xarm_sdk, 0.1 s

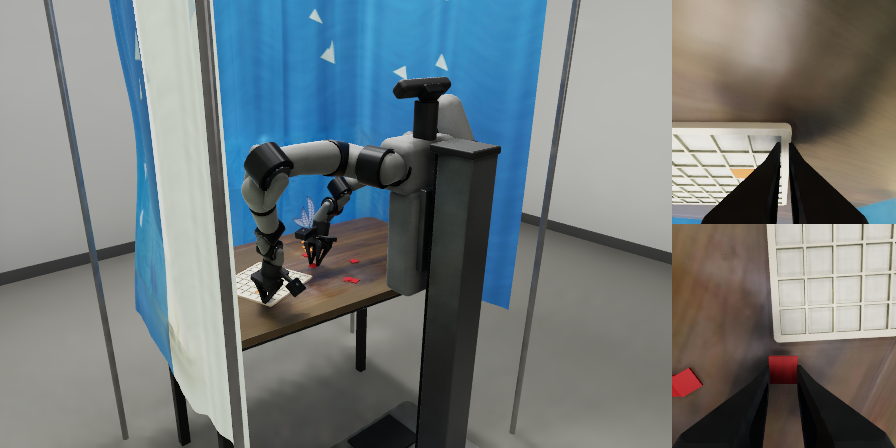R 342 83 44, -10 31 -94, 96 29 -1, 24. L 275 313 17, 24 8 -97, -35 94 0, 7. Camera -852 983 719, 72 -60 -34, -64 -77 0
right.set_servo_cartesian([342.2, 83.3, 44.4, -179.6, -19.2, 106.7])
right.set_gripper_position(227)
left.set_servo_cartesian([275.0, 312.8, 17.2, -179.8, 14.6, -159.4])
left.set_gripper_position(67)

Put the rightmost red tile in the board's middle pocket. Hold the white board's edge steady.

right.set_servo_cartesian([346.2, 116.7, 48.4, -180.0, -20.1, 108.5])
right.set_gripper_position(171)
left.set_servo_cartesian([274.9, 312.7, 17.3, -179.7, 14.6, -159.4])
left.set_gripper_position(20)
